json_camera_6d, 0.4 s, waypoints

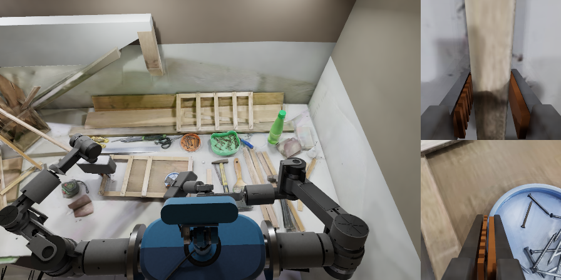R -183 208 1134, -57 14 81, 50 -73 48, 1. L -481 162 1183, 1 55 84, 100 2 -3, 22. Camera 1100, -1 -55 -83
{"right": {"position": [-0.183, 0.208, 1.134], "rotation": [-0.654, -0.673, -0.345, 0.496, -0.726, 0.476], "gripper": 0.001}, "left": {"position": [-0.481, 0.162, 1.183], "rotation": [0.036, -0.838, 0.545, 0.999, 0.023, -0.030], "gripper": 0.022}}

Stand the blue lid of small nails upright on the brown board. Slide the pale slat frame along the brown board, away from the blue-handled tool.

{"right": {"position": [-0.183, 0.208, 1.134], "rotation": [-0.655, -0.673, -0.344, 0.501, -0.727, 0.469], "gripper": 0.015}, "left": {"position": [-0.481, 0.162, 1.183], "rotation": [0.045, -0.836, 0.547, 0.999, 0.032, -0.034], "gripper": 0.040}}
